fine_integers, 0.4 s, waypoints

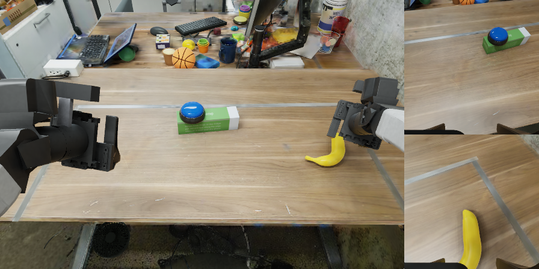R 502 -393 99, 64 -30 -71, -42 -91 0, 73. L 347 238 224, 74 -16 -66, -21 -98 1, 74. Camera 10 24 649, 69 0 -73, 0 -100 0
50190,-39343,9913,26986,-5980,11094,7308,34684,23836,22382,27637,-2859,12533,7400

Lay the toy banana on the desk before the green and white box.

49621,-39664,9108,27043,-6027,10912,7397,34689,23830,22402,27626,-2868,12560,7352
